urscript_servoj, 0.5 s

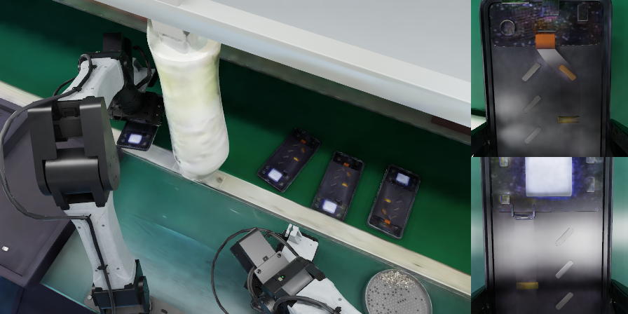R joints 62 86 48 -44 15 60, 164 -15 52, 30 0 -95, 1 -100 0, 80. L joints 30 115 86 -49 5 15, 376 432 63, 23 4 -97, 25 -97 2, 80. Camera -17 3 825, 45 21 -87, 42 -91 0
servoj([1.0781, 1.4962, 0.8408, -0.7669, 0.2665, 1.0531]) # right
rq_move(47) # right
servoj([0.5243, 2.0007, 1.4994, -0.8487, 0.0875, 0.2627]) # left
rq_move(48) # left

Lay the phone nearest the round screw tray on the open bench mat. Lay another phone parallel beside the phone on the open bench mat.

servoj([1.1334, 1.5438, 0.9133, -0.7996, 0.3161, 1.1171]) # right
rq_move(87) # right
servoj([0.5476, 1.8813, 1.4113, -0.8265, 0.0915, 0.2785]) # left
rq_move(86) # left
